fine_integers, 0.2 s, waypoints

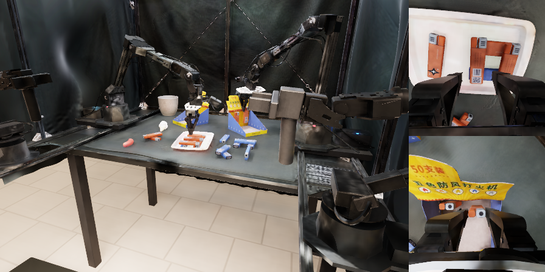R 203 -168 97, 24 25 -94, 72 -69 0, 25. L -107 -1 57, -1 0 -100, -96 -27 1, 42. Camera -979 -378 350, 89 33 -32, 35 -94 0
20251,-16818,9722,-27219,-11615,-4879,2470,-10736,-111,5701,25033,-18956,-128,4234

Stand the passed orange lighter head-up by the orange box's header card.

20284,-16851,9681,-27219,-11615,-4879,8,-10667,-298,5901,24910,-18959,-29,4148
